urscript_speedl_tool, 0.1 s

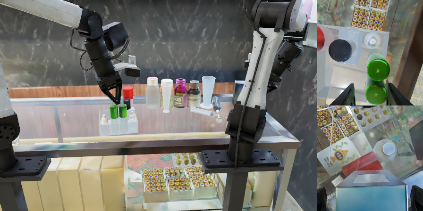R 362 306 863, -41 90 15, 40 3 92, 81. L -134 289 747, 27 96 9, 32 0 -95, 33. Camera 409, 0 39 92, 100 0 0

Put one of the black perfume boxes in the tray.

speedl(in_tool([-0.009, -0.003, -0.002, 0.00, 0.00, 0.00]), a=5) # right
rq_move(43) # right
speedl(in_tool([-0.049, -0.019, -0.121, 0.01, -0.01, -0.08]), a=5) # left
rq_move(172) # left
